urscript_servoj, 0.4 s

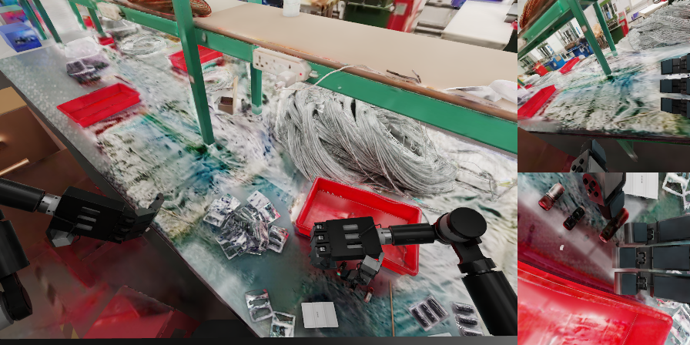R joints 96 -59 -80 -94 -84 -82 103, 328 -217 58, -3 -18 -98, -65 -74 15, 8, tips -110 -71 126, -96 -93 112, -63 -100 114, -42 -120 109. L joints -87 -54 -149 113 -93 -132 -48, 464 420 198, 89 31 -35, 31 -95 -5, 114, tips -111 41 144, -161 174 130, -136 197 129, -109 215 122. Torso joints 29. Base. Camera 41 -2 768, 69 1 -72, 0 -100 -1
servoj([1.6761, -1.0361, -1.3976, -1.6385, -1.4662, -1.4226, 1.8051]) # right
rq_move(236) # right
set_thumb([-0.110, -0.071, 0.126]) # right
set_index([-0.096, -0.093, 0.112]) # right
set_middle([-0.063, -0.100, 0.114]) # right
set_ring([-0.042, -0.120, 0.109]) # right
servoj([-1.5107, -0.9507, -2.6024, 1.9717, -1.6301, -2.2953, -0.8437]) # left
rq_move(0) # left
set_thumb([-0.111, 0.041, 0.144]) # left
set_index([-0.161, 0.174, 0.130]) # left
set_middle([-0.136, 0.197, 0.129]) # left
set_ring([-0.109, 0.215, 0.122]) # left
set_torso([0.029])
set_base([0.000, 0.000, 0.0000])

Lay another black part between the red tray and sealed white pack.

servoj([1.6915, -1.0680, -1.4380, -1.4276, -1.4645, -1.4296, 1.6025]) # right
rq_move(238) # right
set_thumb([-0.110, -0.072, 0.125]) # right
set_index([-0.096, -0.094, 0.112]) # right
set_thumb([-0.112, 0.041, 0.144]) # left
set_middle([-0.135, 0.196, 0.130]) # left
